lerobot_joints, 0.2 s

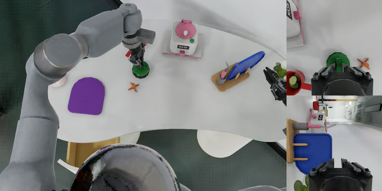R joints 6 18 -103 68 -19 24 67, 528 -462 173, 85 53 1, -1 0 100, 19. L joints -22 -85 102 -43 -48 11 60, 599 13 47, -5 -16 -99, -96 29 0, 20. Camera 2 -20 1143, 39 2 -92, 4 -100 0
{"right_j1.pos": 6.3, "right_j2.pos": 17.6, "right_j3.pos": -103.1, "right_j4.pos": 67.6, "right_j5.pos": -19.0, "right_j6.pos": 24.2, "right_j7.pos": 67.0, "right_grip.pos": 19, "left_j1.pos": -21.6, "left_j2.pos": -84.9, "left_j3.pos": 101.8, "left_j4.pos": -43.4, "left_j5.pos": -48.0, "left_j6.pos": 10.6, "left_j7.pos": 60.5, "left_grip.pos": 20}

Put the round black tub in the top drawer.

{"right_j1.pos": 6.3, "right_j2.pos": 17.6, "right_j3.pos": -103.1, "right_j4.pos": 67.6, "right_j5.pos": -19.0, "right_j6.pos": 24.2, "right_j7.pos": 67.0, "right_grip.pos": 20, "left_j1.pos": -21.5, "left_j2.pos": -84.8, "left_j3.pos": 101.7, "left_j4.pos": -43.2, "left_j5.pos": -48.1, "left_j6.pos": 10.8, "left_j7.pos": 60.5, "left_grip.pos": 0}
